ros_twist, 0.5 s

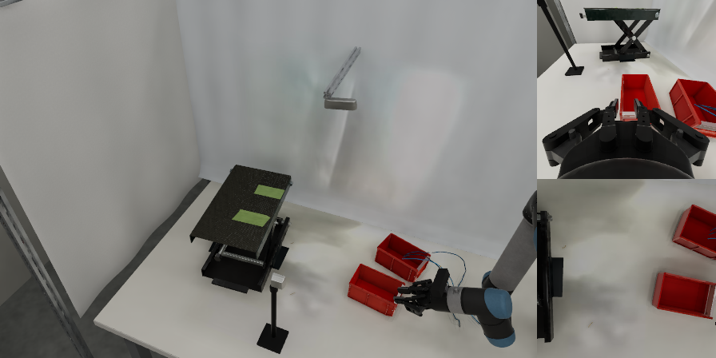R 547 95 119, 83 -15 -53, -17 -99 2, 31. Camera 628 969 1218, 31 -72 -63, -92 -39 -1

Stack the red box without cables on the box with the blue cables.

twist: {linear: {x: 0.015, y: -0.004, z: -0.013}, angular: {x: 0.00, y: 0.00, z: 0.01}}
gripper: {position: 0.031}
